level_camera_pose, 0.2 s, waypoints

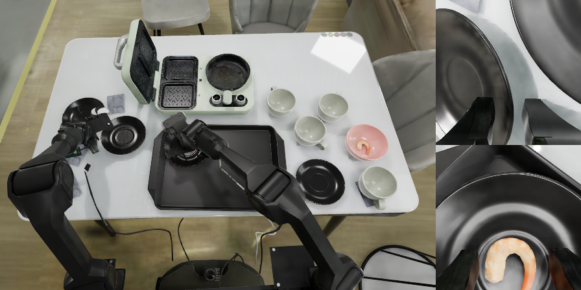R -116 829 408, -25 92 31, 79 1 61, 52. L -458 831 468, -26 82 51, 36 58 -73, 20. Camera 856, -1 90 44, 100 1 0
R471707352475592531579501561052 L386708367474582551536558427020

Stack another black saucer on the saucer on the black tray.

R471708352476592530579501561053 L385708367474582551536557427020
